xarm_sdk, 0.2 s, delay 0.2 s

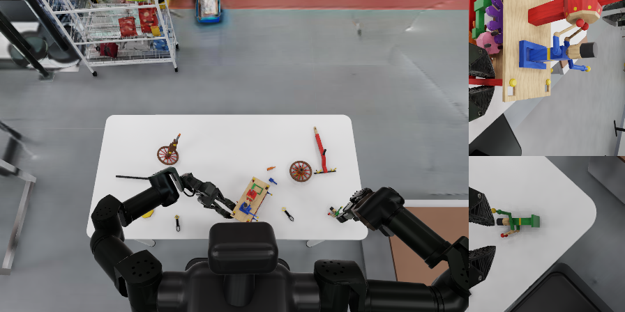R 282 -409 114, 5 10 -99, -72 70 3, 27. L 284 17 62, -43 -75 -50, -87 49 0, 8. Camera 29 1 1346, 37 1 -93, 1 -100 -1
right.set_servo_cartesian([282.4, -408.8, 113.5, 178.3, 6.1, -134.4])
right.set_gripper_position(242)
left.set_servo_cartesian([284.4, 17.3, 62.4, 179.6, -60.1, -119.3])
left.set_gripper_position(74)

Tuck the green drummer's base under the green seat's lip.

right.set_servo_cartesian([291.9, -422.9, 101.1, 179.4, -0.7, -135.2])
right.set_gripper_position(245)
left.set_servo_cartesian([284.5, 17.4, 62.4, 179.8, -60.2, -119.3])
left.set_gripper_position(0)
